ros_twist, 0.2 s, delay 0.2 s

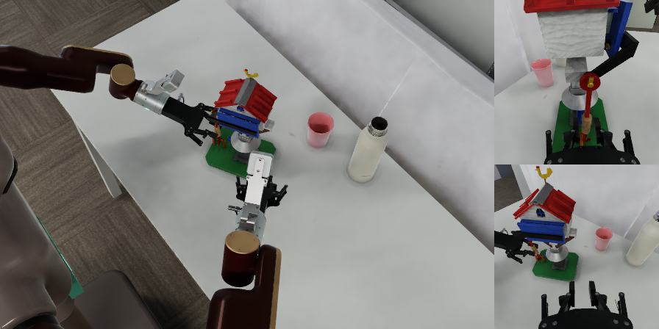R 493 -125 225, 66 58 -48, 66 -75 0, 22. L 527 108 104, 50 -80 -32, -86 -52 -6, 23. Camera 154 -519 1218, 30 39 -87, 80 -60 0

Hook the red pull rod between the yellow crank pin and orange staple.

right_twist: {linear: {x: 0.000, y: 0.000, z: 0.000}, angular: {x: 0.00, y: 0.00, z: 0.00}}
right_gripper: {position: 0.023}
left_twist: {linear: {x: -0.022, y: 0.027, z: 0.012}, angular: {x: 0.00, y: 0.00, z: 0.00}}
left_gripper: {position: 0.026}
